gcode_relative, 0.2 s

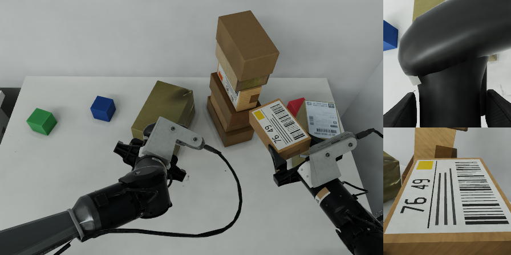R 322 -239 199, 92 31 -25, 36 -92 15, 78. L 310 60 183, 69 9 -72, -26 -89 -37, 54. Camera -19 -9 779, 55 -3 -83, -1 -100 3

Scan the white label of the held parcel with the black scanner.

T1 G91 G1 X9.8 Y-20.3 Z16.4 A1.4 B-2.7 C-4.1 S36.9
T2 G91 G1 X-7.1 Y-3.1 Z-9.5 A-3.3 B1.9 C3.7 S13.4
